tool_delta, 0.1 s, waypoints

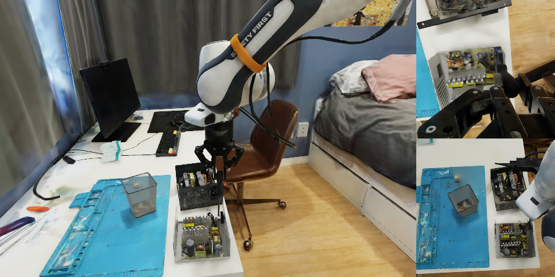R 24 360 568, 1 100 -1, 100 -1 -3, 20. Camera 535, -1 40 92, 100 2 0

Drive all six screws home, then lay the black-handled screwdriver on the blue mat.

R504494506501501501480
